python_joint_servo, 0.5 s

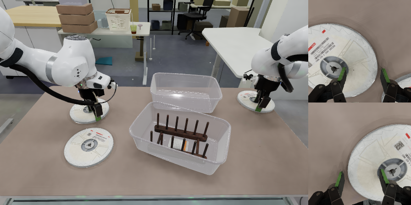R joints 8 13 -20 -123 6 137 -81, 561 -529 18, 3 -1 -100, 93 -37 3, 70. L joints -23 3 5 -134 3 138 34, 490 255 19, 2 3 -100, -78 -63 -3, 69. Camera -83 6 544, 78 -3 -62, -2 -100 2
right.servo_j([0.136, 0.224, -0.352, -2.142, 0.102, 2.383, -1.422])
right.gripper.move(0.070)
left.servo_j([-0.403, 0.055, 0.091, -2.339, 0.051, 2.416, 0.589])
left.gripper.move(0.069)

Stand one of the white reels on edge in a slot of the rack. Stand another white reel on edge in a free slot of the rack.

right.servo_j([0.128, 0.255, -0.347, -2.113, 0.119, 2.364, -1.435])
right.gripper.move(0.063)
left.servo_j([-0.396, 0.077, 0.093, -2.331, 0.024, 2.424, 0.616])
left.gripper.move(0.063)
